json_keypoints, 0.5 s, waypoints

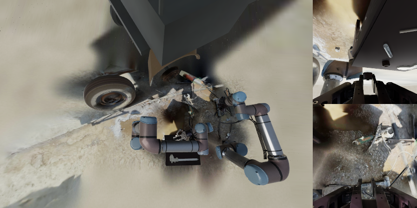R 372 -255 301, 0 1 -100, 100 -3 0, 24. L 63 131 275, -35 80 -49, -92 -40 0, 21. Camera 90 299 1480, 22 1 -97, 5 -100 0
{"right": {"points": [372.7, -256.0, 421.3, 350.3, -254.6, 301.4, 394.3, -256.0, 301.2]}, "left": {"points": [105.1, 35.5, 333.9, 44.1, 123.1, 275.2, 82.0, 139.7, 275.2]}}

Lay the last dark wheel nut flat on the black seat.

{"right": {"points": [372.8, -256.0, 421.3, 350.3, -254.7, 301.4, 394.3, -256.1, 301.2]}, "left": {"points": [93.4, 59.4, 311.2, 42.2, 151.3, 252.7, 60.6, 159.4, 252.7]}}
